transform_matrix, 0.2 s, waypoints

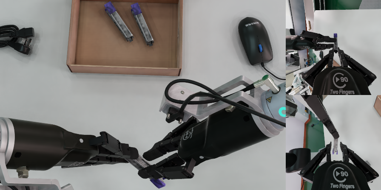R 355 -2 124, -25 71 -66, 82 -22 -54, 36. L 370 30 138, 0 -70 -71, -25 69 -68, 16. Camera 299 -2 847, 25 1 -97, 0 -100 -1
right matrix: 0.523 0.816 -0.247 0.355 0.674 -0.218 0.706 -0.002 0.522 -0.536 -0.663 0.124; gripper: 0.036
left matrix: -0.968 -0.252 -0.002 0.370 -0.178 0.691 -0.701 0.030 0.178 -0.678 -0.713 0.138; gripper: 0.016

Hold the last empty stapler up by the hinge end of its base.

right matrix: 0.525 0.814 -0.248 0.358 0.674 -0.220 0.706 -0.014 0.520 -0.538 -0.664 0.133
left gripper: 0.000
